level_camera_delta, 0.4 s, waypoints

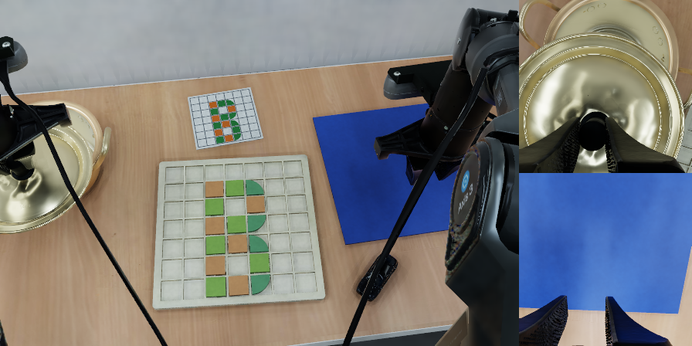R 218 573 349, -1 100 -2, 99 1 16, 34. L -292 516 329, -8 98 18, 92 1 38, 22. Camera 655, 0 86 52, 100 0 0

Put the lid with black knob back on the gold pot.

R500500500500500500499 L495500550501503500489
